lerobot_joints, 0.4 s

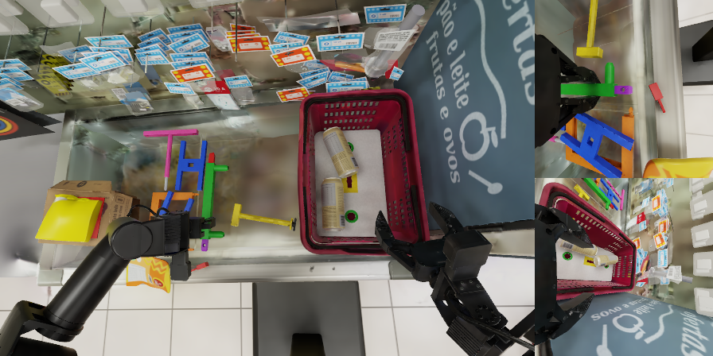R joints 26 -22 -16 -159 -51 70 -23, 373 -221 262, 80 12 -59, 16 -99 1, 99. L joints -25 57 -43 -96 -77 -54 -47, 372 308 19, 21 -1 -98, 4 100 0, 29. Camera 296 -6 882, 24 12 -96, -1 -99 -13
{"right_j1.pos": 25.8, "right_j2.pos": -22.5, "right_j3.pos": -16.2, "right_j4.pos": -159.3, "right_j5.pos": -50.8, "right_j6.pos": 70.3, "right_j7.pos": -23.1, "right_grip.pos": 96, "left_j1.pos": -24.9, "left_j2.pos": 56.8, "left_j3.pos": -42.7, "left_j4.pos": -96.1, "left_j5.pos": -77.1, "left_j6.pos": -54.1, "left_j7.pos": -46.9, "left_grip.pos": 28}

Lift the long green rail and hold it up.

{"right_j1.pos": 26.4, "right_j2.pos": -24.7, "right_j3.pos": -16.2, "right_j4.pos": -158.7, "right_j5.pos": -53.6, "right_j6.pos": 68.2, "right_j7.pos": -25.5, "right_grip.pos": 48, "left_j1.pos": -28.6, "left_j2.pos": 62.9, "left_j3.pos": -36.5, "left_j4.pos": -93.9, "left_j5.pos": -50.9, "left_j6.pos": -61.5, "left_j7.pos": -51.3, "left_grip.pos": 0}
